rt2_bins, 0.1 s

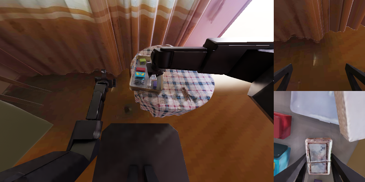R 568 -82 18, 10 0 -99, 10 -99 1, 43. L 616 265 -82, 86 8 -51, 1 -99 -14, 99. Base. Camera 219 28 418, 50 0 -87, 0 -100 0

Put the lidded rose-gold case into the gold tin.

0 128 128 128 128 128 128 173 128 128 128 128 128 128 2 128 128 128
